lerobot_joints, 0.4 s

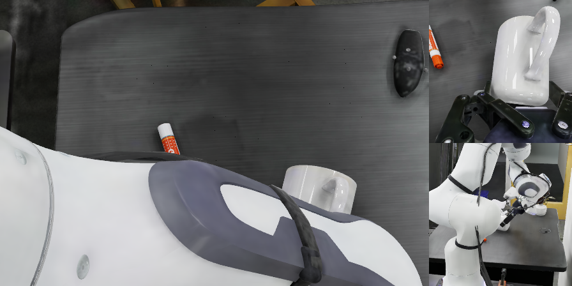R joints -24 36 4 -109 48 128 45, 591 -82 45, 13 63 -76, 97 -22 -2, 87. Camera 468 -200 760, 3 35 -94, 100 -7 1
{"j1.pos": -23.9, "j2.pos": 35.8, "j3.pos": 3.7, "j4.pos": -109.5, "j5.pos": 47.9, "j6.pos": 127.5, "j7.pos": 45.4, "grip.pos": 99}

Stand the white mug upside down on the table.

{"j1.pos": -23.7, "j2.pos": 37.3, "j3.pos": 4.0, "j4.pos": -108.4, "j5.pos": 48.0, "j6.pos": 128.8, "j7.pos": 44.8, "grip.pos": 53}
